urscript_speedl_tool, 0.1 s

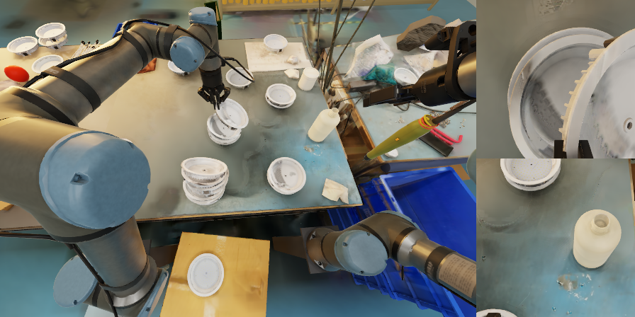R 401 340 334, -6 87 48, 99 2 10, 87. L -70 567 512, 8 99 -13, 100 -8 -5, 10. Camera 766, 4 91 42, 100 -4 0

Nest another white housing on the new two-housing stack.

speedl(in_tool([0.000, 0.000, 0.000, 0.00, 0.00, 0.00]), a=5) # right
rq_move(2) # right
speedl(in_tool([-0.181, 0.481, 0.243, -0.76, -0.09, 1.02]), a=5) # left
rq_move(255) # left
